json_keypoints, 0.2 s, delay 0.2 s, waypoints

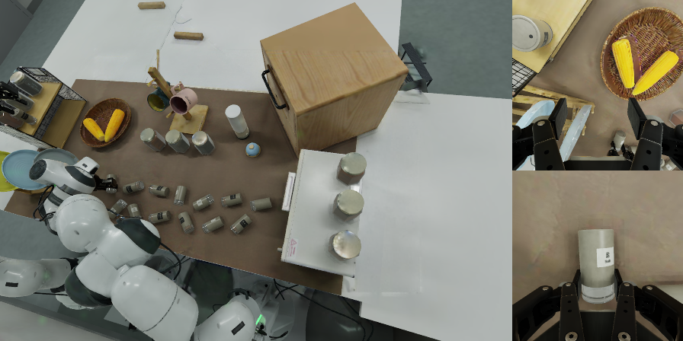R 384 304 23, 11 10 -99, 37 -93 -5, 40. L 597 627 291, 8 -11 -99, 62 -77 13, 67. Camera 246 -572 936, 31 23 -92, 20 -96 -17
{"right": {"points": [370.5, 291.7, 141.4, 372.5, 331.8, 24.4, 394.8, 276.3, 21.2]}, "left": {"points": [587.7, 640.0, 409.7, 623.8, 593.3, 296.5, 569.7, 661.0, 285.1]}}

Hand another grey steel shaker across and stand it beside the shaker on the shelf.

{"right": {"points": [363.3, 275.6, 245.1, 373.9, 309.0, 129.9, 384.4, 291.7, 127.6]}, "left": {"points": [554.9, 566.1, 417.1, 577.0, 475.5, 329.6, 525.2, 538.5, 295.8]}}
